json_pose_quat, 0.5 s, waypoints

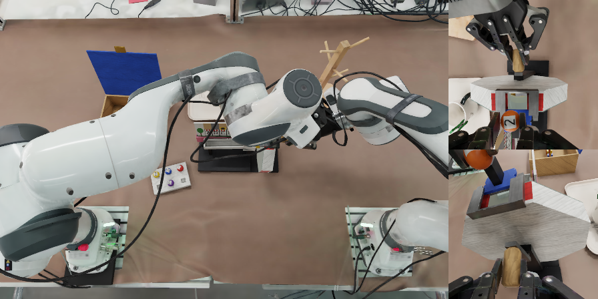R 282 -181 205, -12 67 -73, 98 -1 -17, 23. L 268 -95 313, 21 0 -98, -98 0 -21, 25. Camera -43 27 1046, 32 1 -95, 0 -100 -1
{"right": {"position": [0.282, -0.181, 0.205], "rotation": [0.309, -0.683, -0.632, -0.197], "gripper": 0.023}, "left": {"position": [0.268, -0.095, 0.313], "rotation": [0.074, -0.703, 0.703, -0.074], "gripper": 0.025}}

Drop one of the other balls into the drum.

{"right": {"position": [0.279, -0.181, 0.208], "rotation": [0.309, -0.684, -0.630, -0.197], "gripper": 0.000}, "left": {"position": [0.268, -0.105, 0.286], "rotation": [0.065, -0.696, 0.712, -0.062], "gripper": 0.000}}
